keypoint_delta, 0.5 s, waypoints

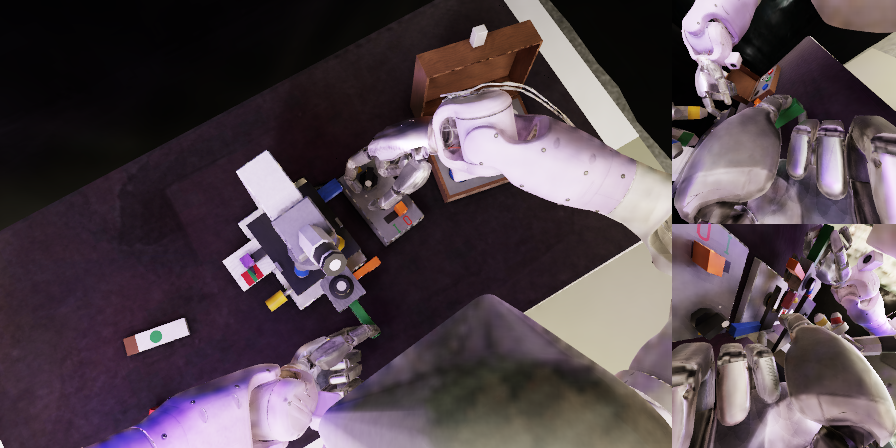R 50 830 218, -36 71 -60, 54 -37 -76, 32, tips -57 -74 198, -51 -111 196, -28 -76 100, -9 -79 93, 10 -87 83. L 61 871 4, 93 8 37, -3 99 -14, 20, tips -47 82 195, -47 111 195, -23 75 103, -3 77 97, 16 85 87. Camera 952, 0 98 20, 100 0 0

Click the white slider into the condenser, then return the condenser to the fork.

R500500500497501503502498496t500500500i500500500 L496509509501483502500512498t500499500i500500500
